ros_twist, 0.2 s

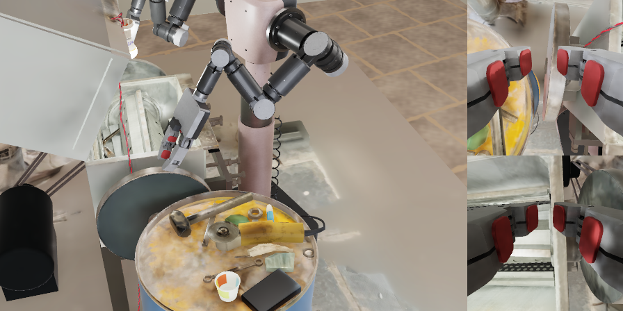R 452 -402 146, 40 -5 -91, -37 -92 -12, 24. L 572 289 165, 46 -12 -88, -24 -97 1, 40. Base. Head -10 60. Camera 1198 1702 1378, -42 -67 -61, -84 54 0

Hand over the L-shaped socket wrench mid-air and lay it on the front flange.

right_twist: {linear: {x: 0.000, y: 0.000, z: 0.000}, angular: {x: 0.00, y: 0.00, z: 0.00}}
right_gripper: {position: 0.024}
left_twist: {linear: {x: 0.000, y: 0.000, z: 0.000}, angular: {x: 0.00, y: 0.00, z: 0.00}}
left_gripper: {position: 0.040}
cmd_vel: {linear: {x: 0.000, y: 0.000}, angular: {z: 0.09}}
head: {pan: 0.00, tilt: 0.00}
